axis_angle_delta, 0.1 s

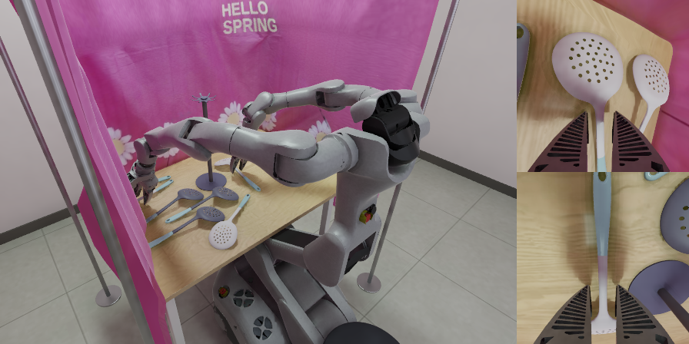R 663 -47 35, 32 8 -94, -1 100 8, 43. L 746 394 31, 39 10 -91, 88 26 40, 43. Camera -391 696 897, 63 -53 -57, -64 -77 0

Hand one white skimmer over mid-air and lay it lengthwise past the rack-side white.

right position: -0.5 -0.1 2.8; rotation: 0.04 0.20 0.98 0.1; gripper: 4.4
left rotation: -0.50 0.76 -0.42 0.1; gripper: 0.0
